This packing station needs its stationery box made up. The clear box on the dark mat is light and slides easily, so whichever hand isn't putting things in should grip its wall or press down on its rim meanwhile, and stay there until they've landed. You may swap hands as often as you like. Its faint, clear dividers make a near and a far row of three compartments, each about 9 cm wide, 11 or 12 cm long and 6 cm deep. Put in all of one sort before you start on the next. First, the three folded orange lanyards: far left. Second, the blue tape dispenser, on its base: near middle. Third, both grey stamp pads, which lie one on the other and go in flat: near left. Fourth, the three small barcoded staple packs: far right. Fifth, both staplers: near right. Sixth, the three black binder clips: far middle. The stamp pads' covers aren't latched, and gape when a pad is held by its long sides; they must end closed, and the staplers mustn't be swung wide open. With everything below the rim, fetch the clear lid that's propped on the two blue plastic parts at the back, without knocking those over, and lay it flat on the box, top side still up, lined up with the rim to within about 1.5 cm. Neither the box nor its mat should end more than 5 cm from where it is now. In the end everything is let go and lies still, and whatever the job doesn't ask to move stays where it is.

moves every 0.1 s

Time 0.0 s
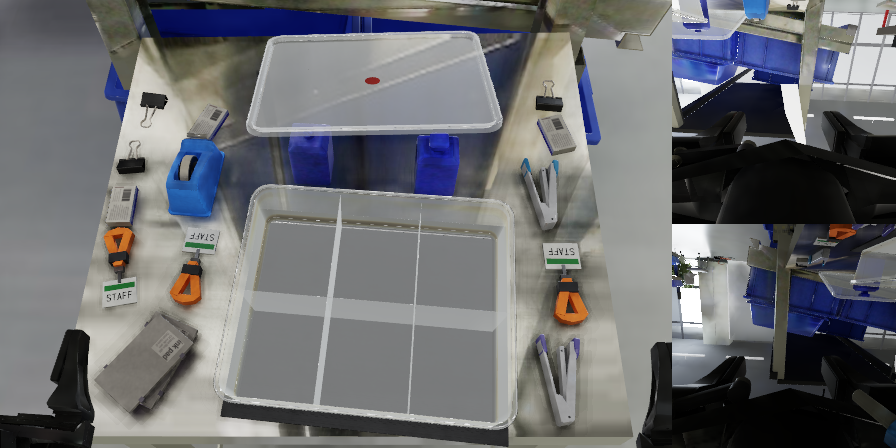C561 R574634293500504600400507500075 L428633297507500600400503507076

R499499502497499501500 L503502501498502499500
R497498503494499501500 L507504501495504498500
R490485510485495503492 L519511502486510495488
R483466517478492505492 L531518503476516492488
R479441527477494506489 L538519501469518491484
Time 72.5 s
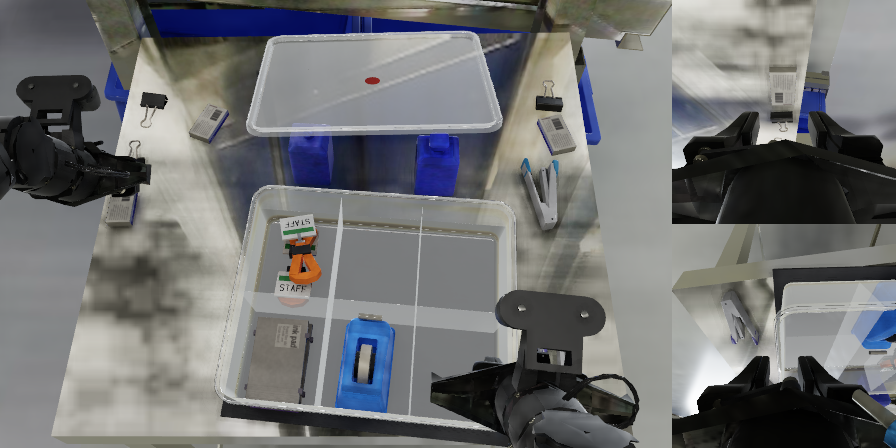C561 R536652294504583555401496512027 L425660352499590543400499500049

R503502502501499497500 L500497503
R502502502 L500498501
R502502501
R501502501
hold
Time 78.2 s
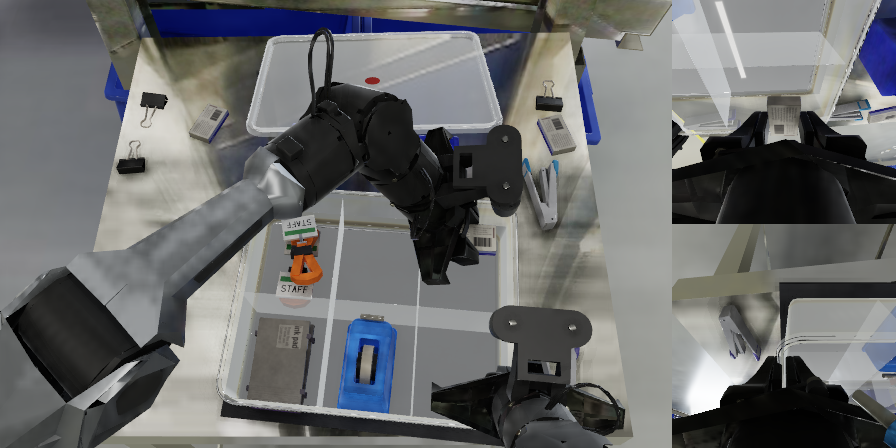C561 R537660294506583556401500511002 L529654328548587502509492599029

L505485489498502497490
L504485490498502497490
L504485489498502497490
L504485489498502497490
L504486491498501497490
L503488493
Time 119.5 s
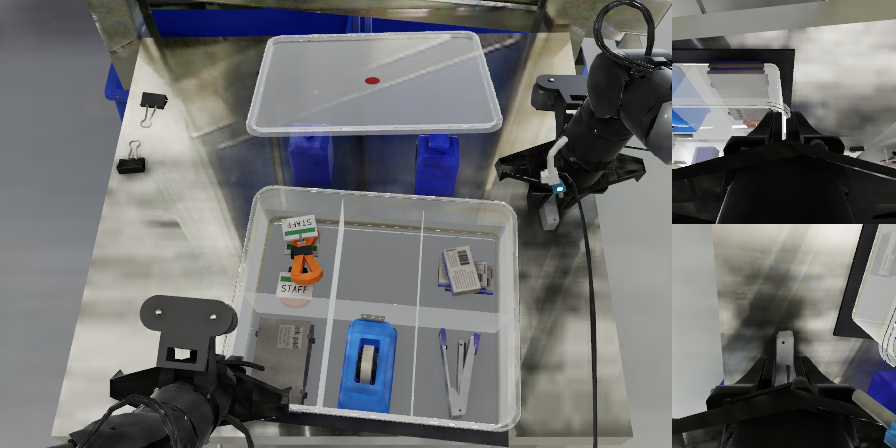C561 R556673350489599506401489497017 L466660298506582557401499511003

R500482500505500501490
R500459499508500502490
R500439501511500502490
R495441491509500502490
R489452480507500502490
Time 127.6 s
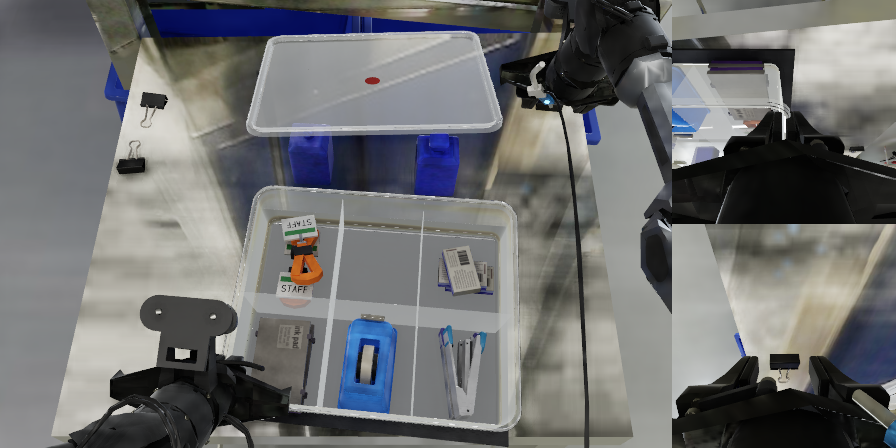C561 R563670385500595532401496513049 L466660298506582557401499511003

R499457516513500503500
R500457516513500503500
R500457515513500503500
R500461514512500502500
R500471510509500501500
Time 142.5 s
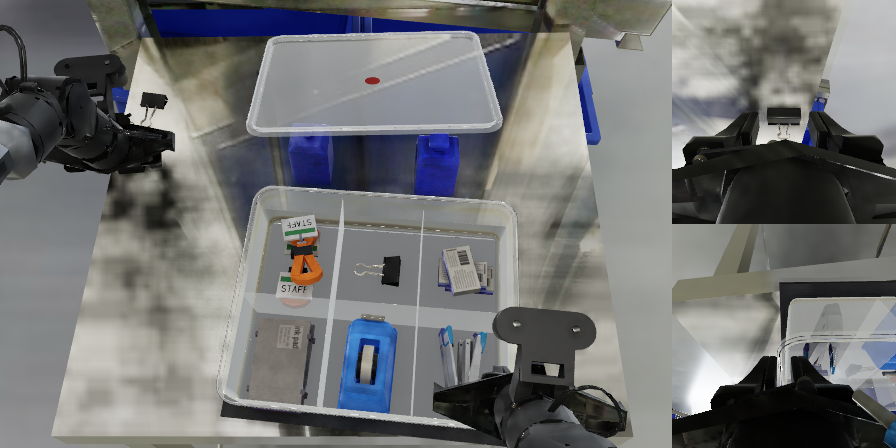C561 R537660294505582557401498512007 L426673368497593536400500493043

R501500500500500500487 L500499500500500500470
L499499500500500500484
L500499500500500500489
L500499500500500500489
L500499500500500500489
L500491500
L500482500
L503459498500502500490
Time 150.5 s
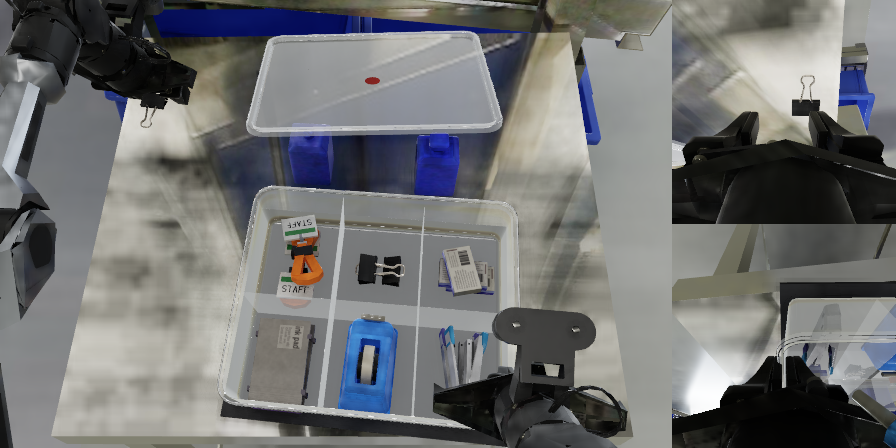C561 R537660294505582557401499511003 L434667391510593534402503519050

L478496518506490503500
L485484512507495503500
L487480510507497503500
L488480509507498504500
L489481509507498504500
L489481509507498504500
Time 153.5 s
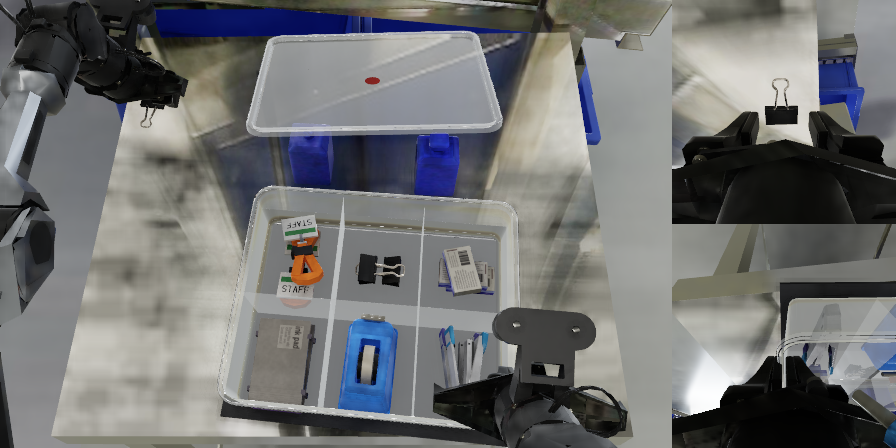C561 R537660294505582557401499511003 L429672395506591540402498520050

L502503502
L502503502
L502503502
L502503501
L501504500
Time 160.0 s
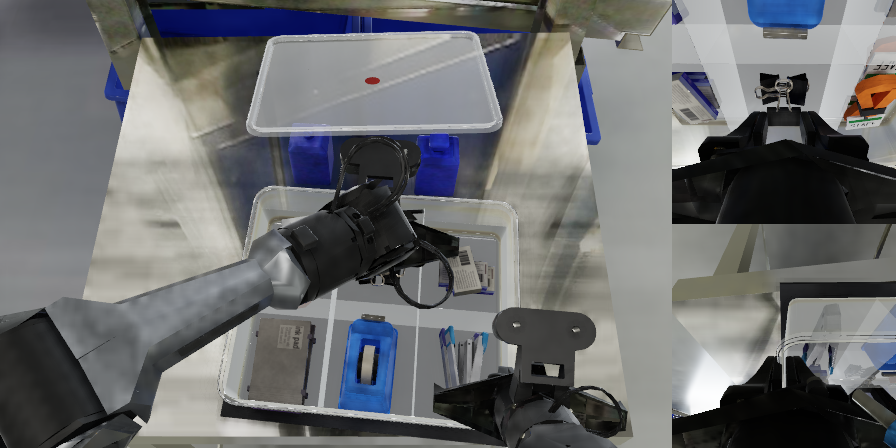C561 R537660294505582557401499511003 L505665332504591541401499510032

L500492500500500500514
L500483500500500500506
L499462500
L498442499500500499500
L491433506500499494500
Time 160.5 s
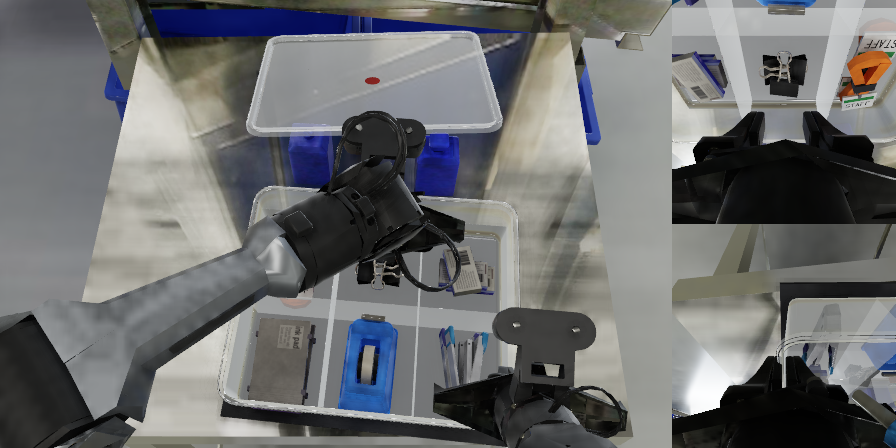C561 R537660294505582557401499511003 L506654333504591541401499511038

L483433515500498490500
L469454534496496486500
L459473549492494483500
R500499500 L454486558491494479500
R500498500 L454493561492493477500
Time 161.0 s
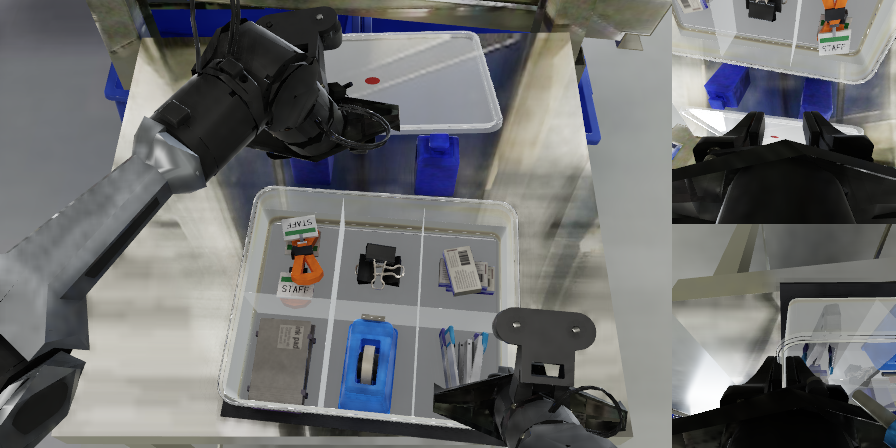C561 R537660294505582557401499511003 L492640351519591536402520501038

R500479500500500500526 L457496562494494475508
R501460500500500500526 L460494562497493472508
R501445507500499500516 L462491562500493471500
R500441514500496501500 L462489563502493469500
R500458538498495505500 L465500561503492470500
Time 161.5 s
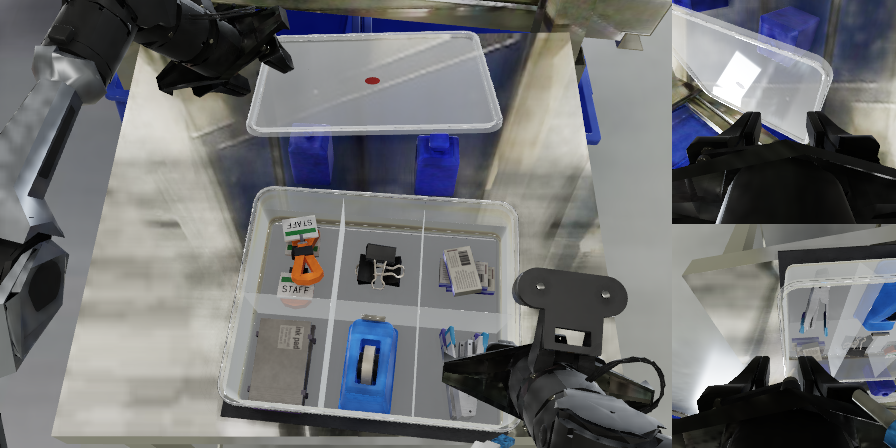C561 R539645297505584555401496516027 L472644379542584535414549486045

R500474559497494509500 L467512558503492471500
R498486576497493514500 L480521542501494477500
R492491585498491517500 L492522530500496483500
R490490590500491519514 L502506517501498488500
R489487593502493521514 L509489509503500490500
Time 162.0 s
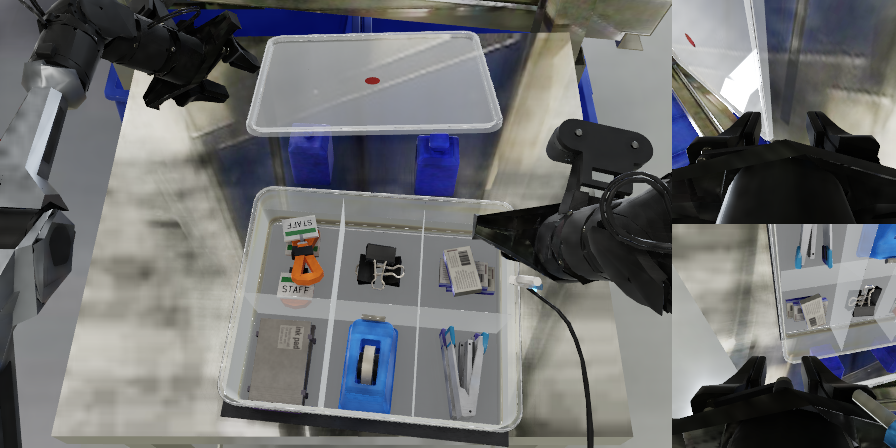C561 R543644324490590543403481517037 L462662392551579533424560475045

R490484594504495523511 L510476506504500491500
R491481595506497524505 L510471505505500491500
R493478595507498524500 L510471503505500491500
R494476594507500524500 L510473502504501491500
R495474592508501525500 L510474502504501492500
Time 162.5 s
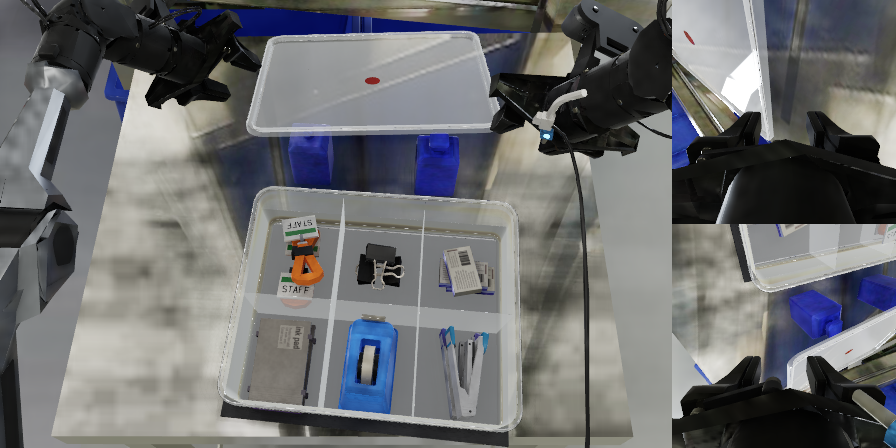C561 R545646360465586538412456520044 L462662393552578534425561475045

R495470590508502525500 L511473502504501492500
R494468581509502524500 L509477501503501493500
R494465573510502523500 L507481500502500494500
R492473555511502520500 L505486499502500496500
R491480542511502517500 L502490500
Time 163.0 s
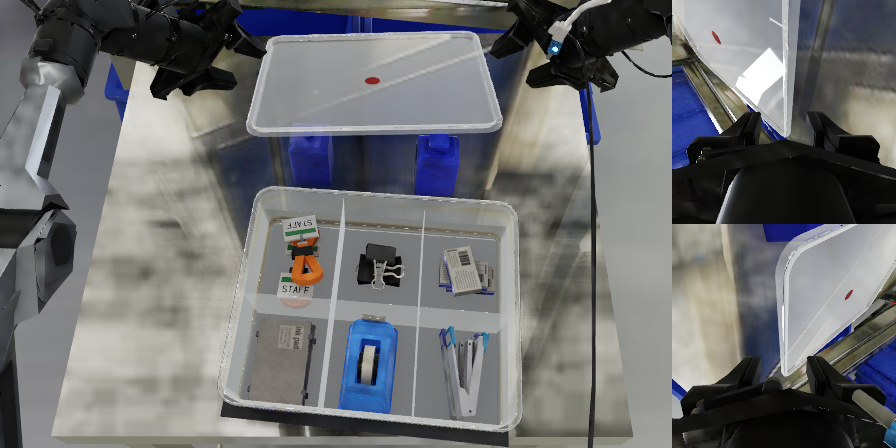C561 R547654388449578538425439525044 L465656394557574536428566478045

R490474526512501513500 L500496500
R490464517513501510500
R490452513514501509500 L499502500
R491447513515501508500
R491447513515501508500
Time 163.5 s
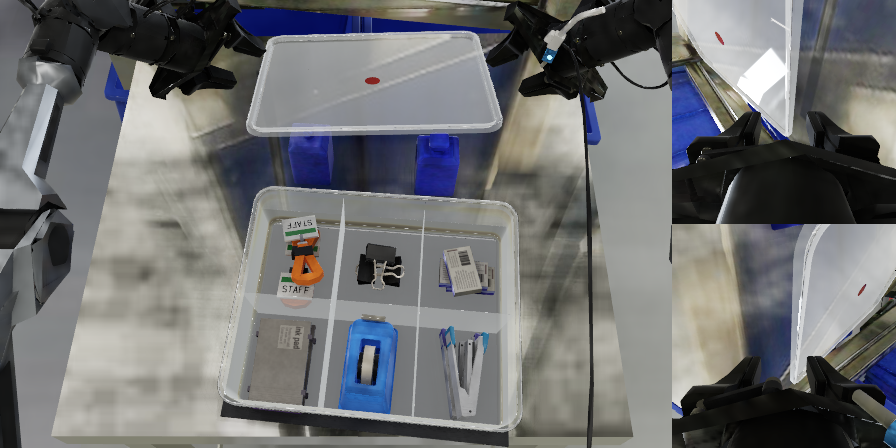C561 R547660390447577536427437527044 L465656393557574536429566477045

R491447513515501508500
R491447513515501508500
R491447513515501508500
R492451511513501507500
R494461507510500505500
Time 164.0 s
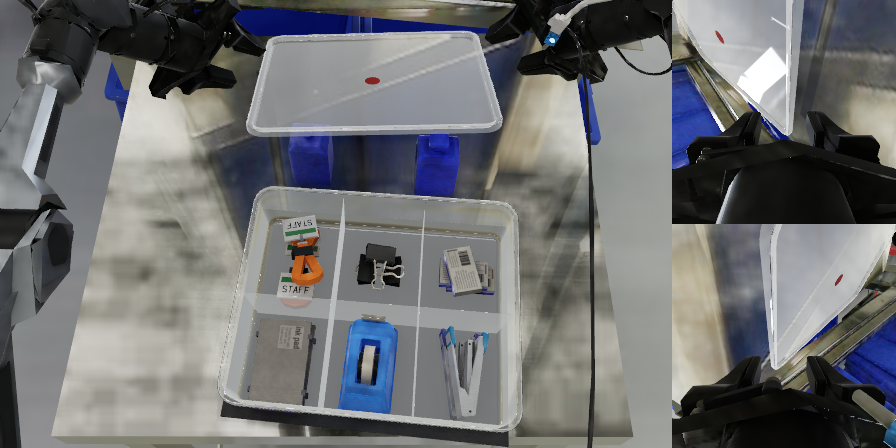C561 R546651393444571544430432521045 L465656394557574536429567477045

R496477503506500503500
R498492501
hold
R500505500
R500505499
R500505499
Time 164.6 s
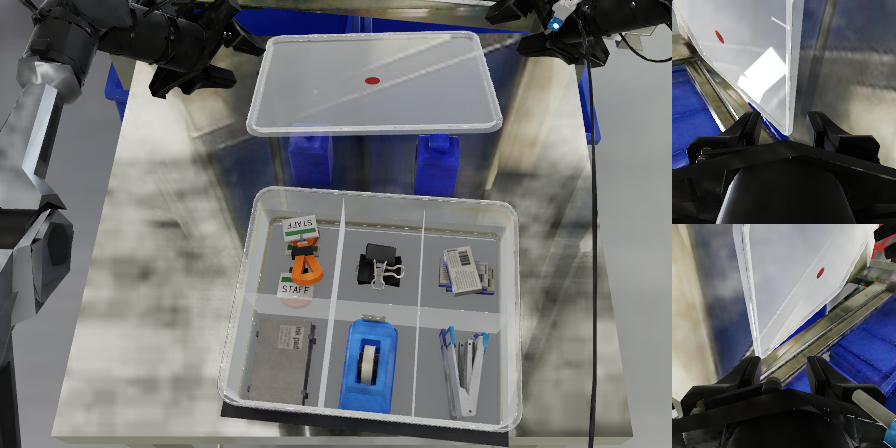C561 R545646394443568547431430518045 L465656394557574536429567477045

R500505500
hold
hold
hold
R500508500498500500500 L502505500
R499514500496500500500 L503509500499500500500
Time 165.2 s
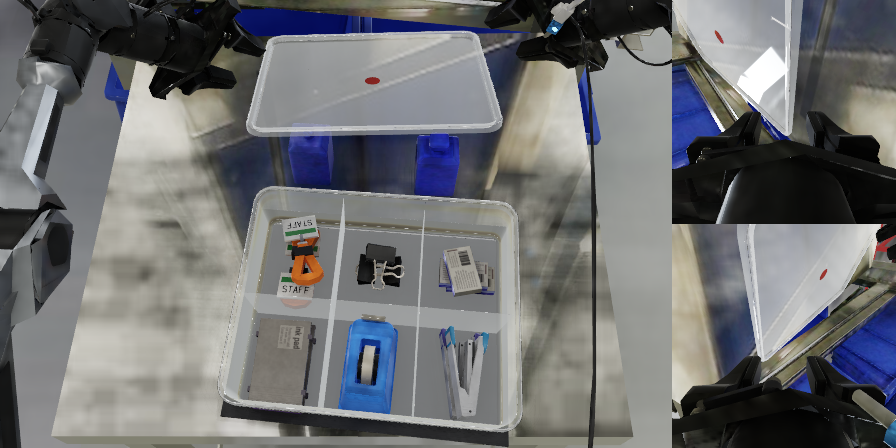C561 R545647394443568546431430519045 L465656394557574536429567477045

R498529500493500499500 L508515498
R496542498490500498500 L513519497498501500500
R491540495491499498500 L516518496
R485532492494499498500 L519514495
R483519492497499498500 L515511496
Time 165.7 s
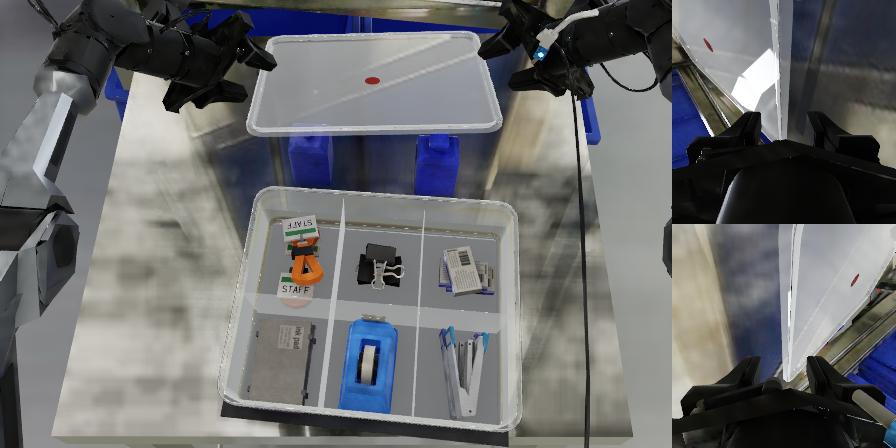C561 R545661394444572540432432527045 L467662393557574535429566476045

R483511493 L510506497
R488501495 L506502498
R493495497 L504501499
R495494497 L504500499
R496495497 L504500498
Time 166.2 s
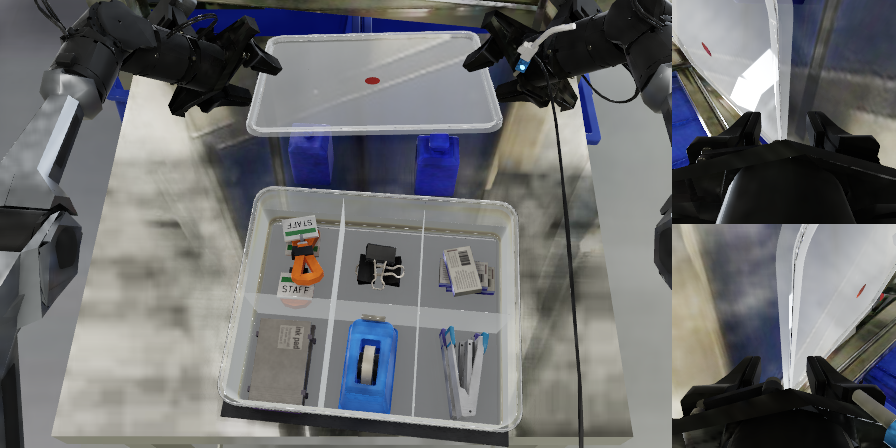C561 R541664393445573539431433528045 L469663392557574535429566476045

R496495497 L504500498
R496496497 L504500498
R498497497 L503500499
R498498497
R499500498500499500475 L500500499500500500474
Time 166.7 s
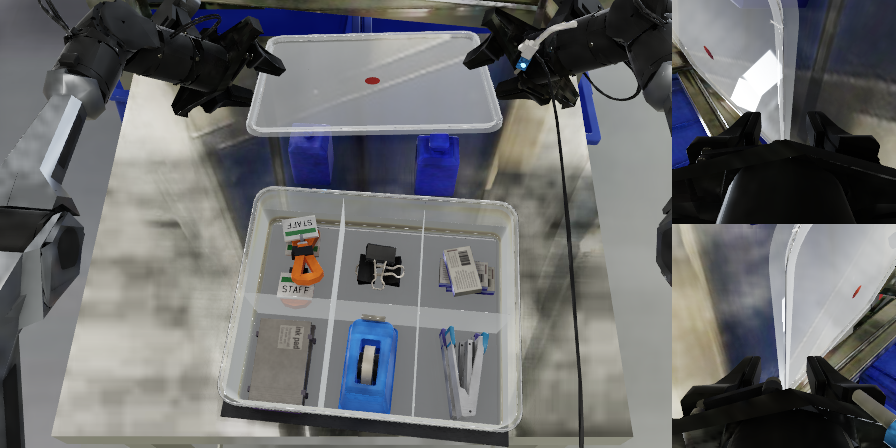C561 R540663392445573540431433527038 L470663392557574535429566477039

R499501499500499500475 L500500499500500500474
R500501499500499500475 L500500500500500500475
R500500500499500500487 L499501500500500500487
R500502500499500500493 L499503500499500501491
R500501499499500500493 L499503500500500501491
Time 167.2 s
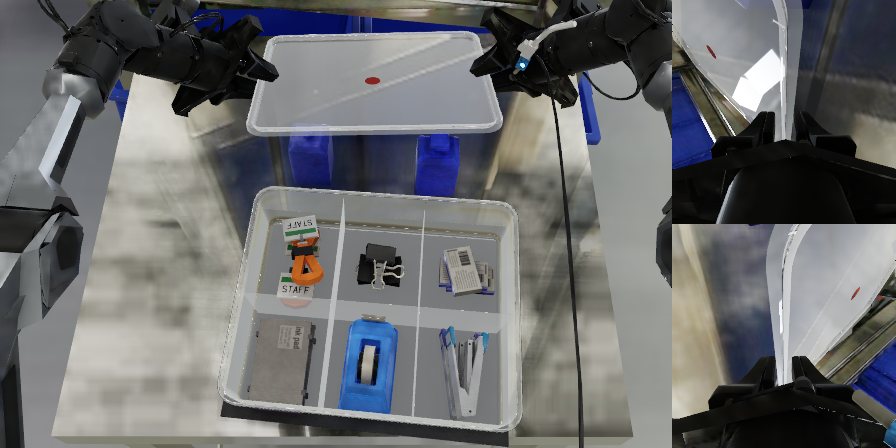C561 R540663392445573540430433526015 L470663392558574535429567476017

R500501500499500500493 L499502500500500501491
L499502500
L499502500
L499502500
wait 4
R500499499501500500490 L500500500
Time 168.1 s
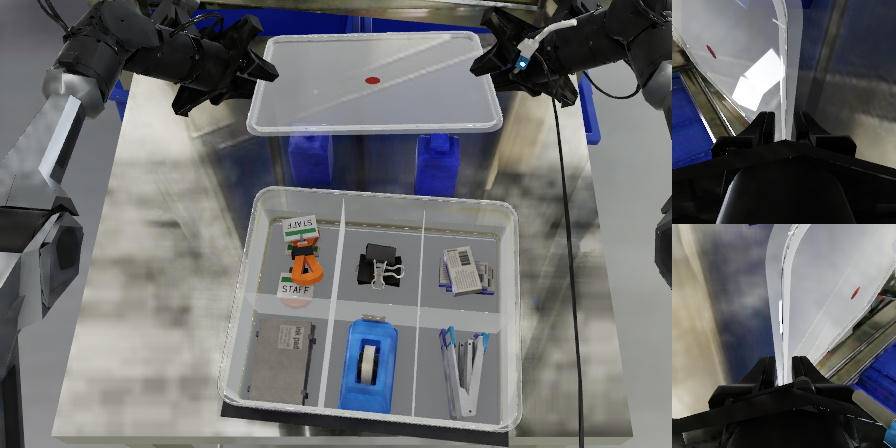C561 R540663392445573539430433526015 L470663392558574535430567476017

R500498499 L500498500502500500490
R500489499505500500490 L500489500505500500490
R500480499509500500490 L499480499508500501490
R501469496514500500490 L499469497514501501490
R501459495519500500490 L500460496519500501490
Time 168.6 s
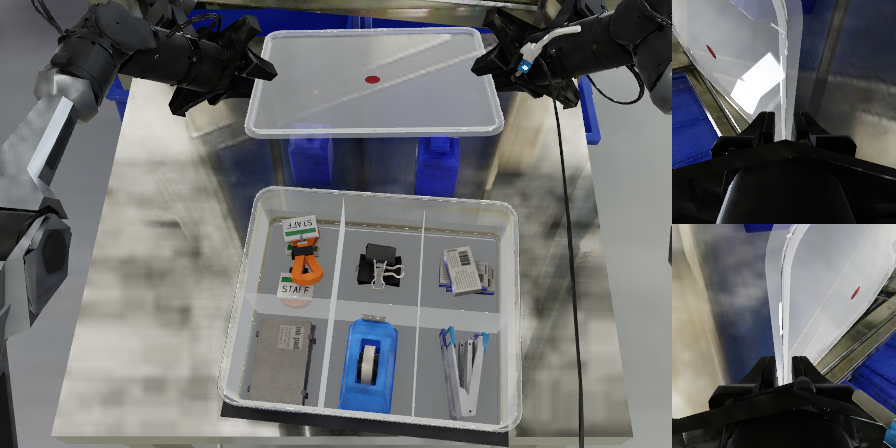C561 R540660390444572542431432524015 L470660390557573538429567478017

R501456487522501500490 L500458489521501500490
R501457479522501500490 L500460482521501500490
R502467464518502499490 L500469468518502500490
R502475453515502499490 L501476457514502500490
R502483444511502499490 L502484449510502501490
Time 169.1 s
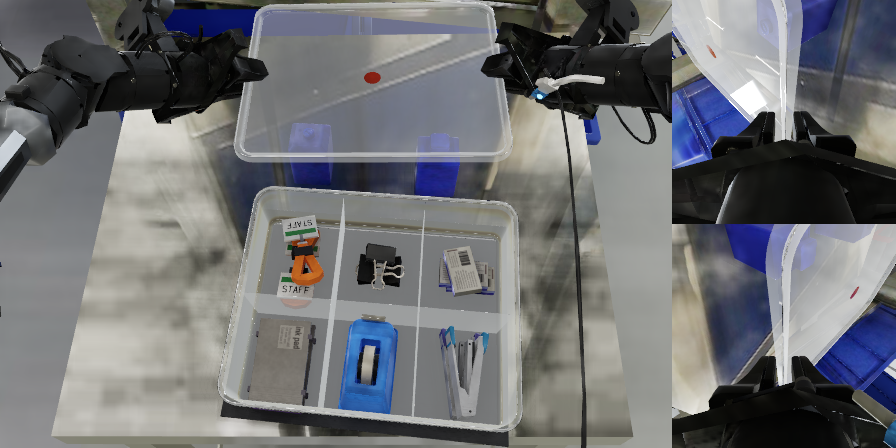C561 R540645376445559559431428508014 L470645377559561554430571497017

R503490440508502499490 L502490446507503501490
R502496438505502499490 L503497444504503500490
R502501438502502498490 L503502443502503500490
R502504437500502498490 L503506442500503500490
R502507436 L503508442498503500490
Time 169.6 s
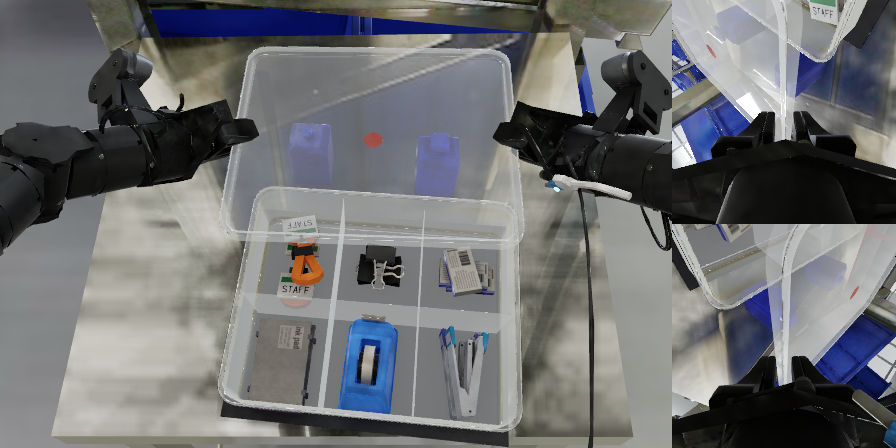C561 R539640348448556564431428507014 L469641351561557555430571503017

R502511436498502499490 L503511442497503500490
R502514436496502499490 L504515442495503501490
R502517438494502499490 L504518443493503501490
R501519439492502499490 L504520444491503500490
R501520449492501499490 L503521453491503500490
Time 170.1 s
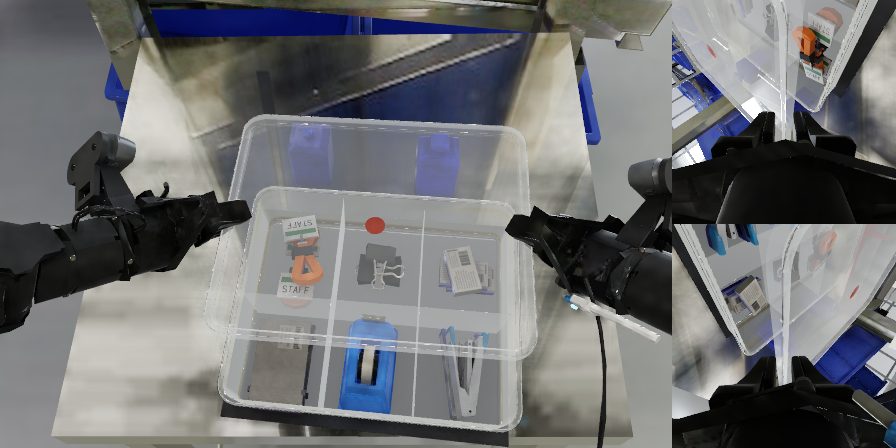C561 R539640321449556566432427510014 L469640327562558553430571504017

R500520459492501499490 L503522462491502501490
R500519475493500498490 L502520477492502501490
R500518487493500498490 L502518488492502501490
R499517496494499498490 L502517496493501501490
R499517499494499498490 L502517499493501501490
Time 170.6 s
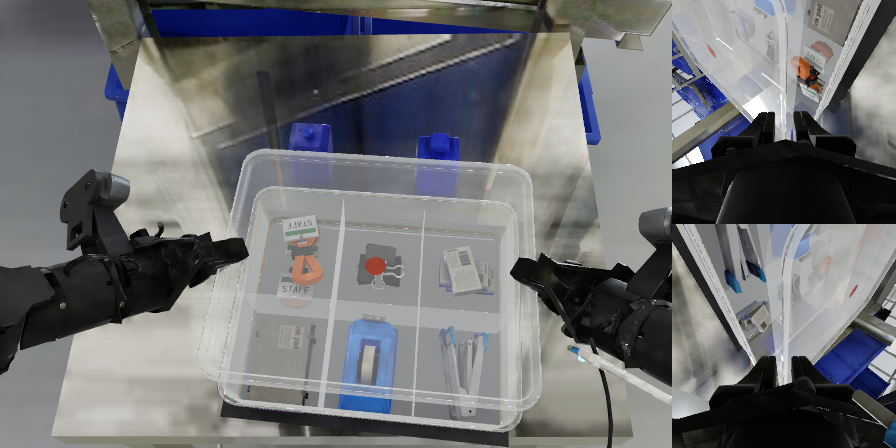C561 R539641312450557565433427512014 L469641319562559551430571503017

R499517500495499497490 L502517499493501501490
R499517500495499497490 L502517500493501501490
R500516500495499497490 L502517500494501501490
R500515501495499497490 L502516500494501500490
R500511500497499498490 L502512500496501500490
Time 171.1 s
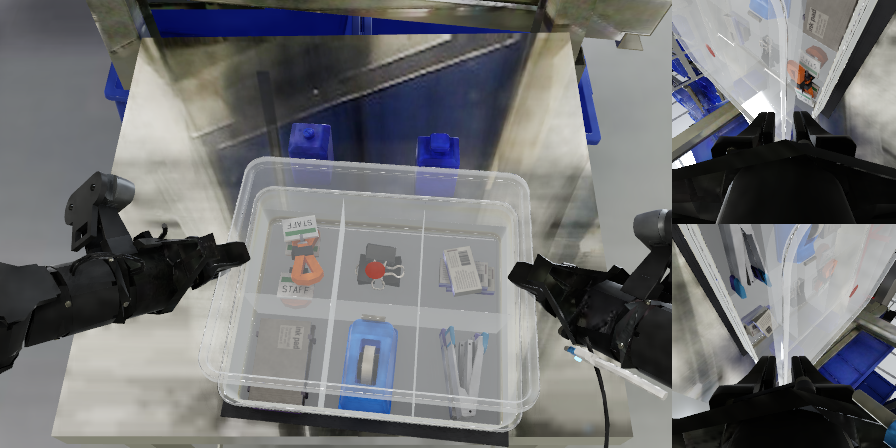C561 R539643312450560563433428516014 L469644319562562549429571500017

R500507500 L502507499
R500503500 L501503499
hold
hold
hold
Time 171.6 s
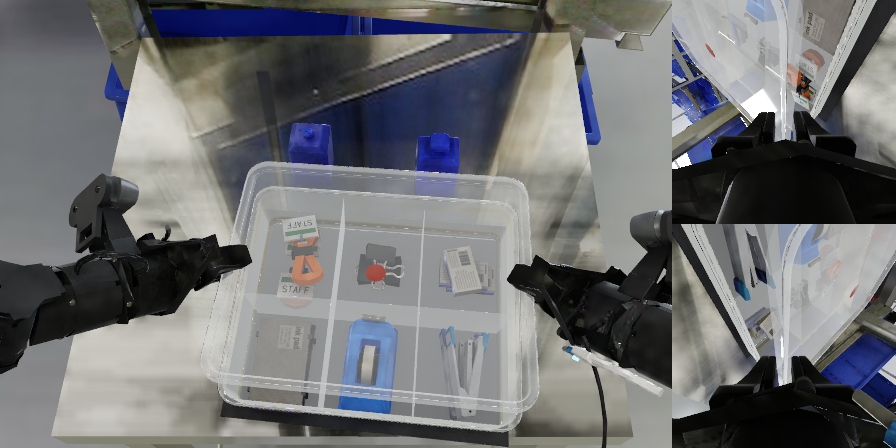C561 R539645313451561562433428517014 L469645319562562548429571499017

hold
R499503499 L500503499
R499506499 L500506499
R499513499 L500513499
R499519499 L500518499
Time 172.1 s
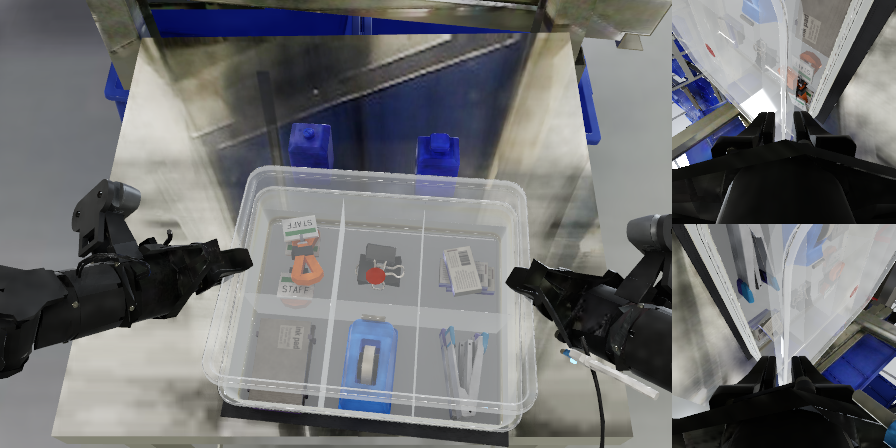C561 R539647312450561562432428516014 L469648319562562548429571499017

R499520499 L500519499
R499518500500498499490 L500517499
R499512501 L501511499
R500507500 L501507499
R500503499 L501502499
